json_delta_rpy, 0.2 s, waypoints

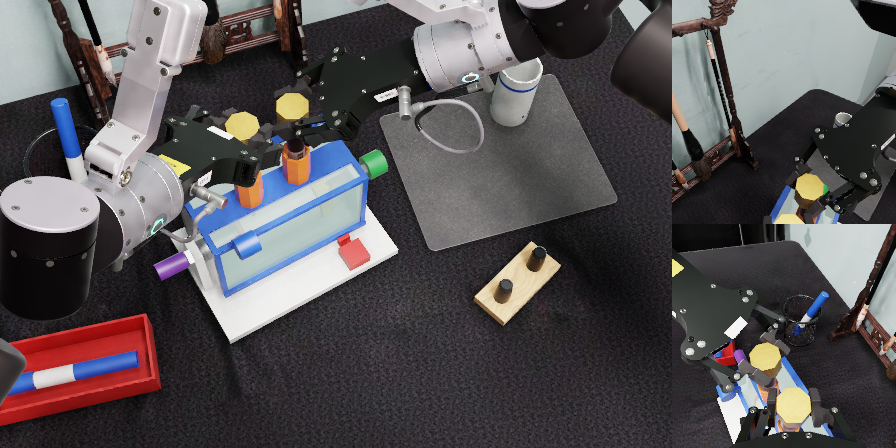R 566 -36 218, 24 83 -51, 96 -28 0, 29. L 553 13 226, 60 -61 -52, -72 -69 -2, 29. Camera 119 59 840, 46 -14 -88, -29 -96 0

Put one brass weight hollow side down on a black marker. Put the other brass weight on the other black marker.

{"right": {"position": {"x": -0.8, "y": 1.0, "z": -7.5}, "rotation": {"roll": -0.2, "pitch": 0.3, "yaw": 0.1}, "grip": 0.00}, "left": {"position": {"x": -1.9, "y": 2.2, "z": -13.2}, "rotation": {"roll": 0.6, "pitch": 0.9, "yaw": 0.1}, "grip": 0.00}}
